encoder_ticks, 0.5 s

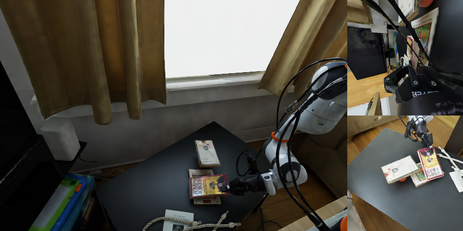R joints -39 78 4 -109 72 117 83, 363 1 81, 28 88 -37, -11 -36 -93, 15. Camera 30 433 872, 72 -32 -62, -36 -93 6
1599,2932,2099,812,2862,3383,2989,15

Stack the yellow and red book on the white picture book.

1618,2968,2115,868,2876,3397,3026,44
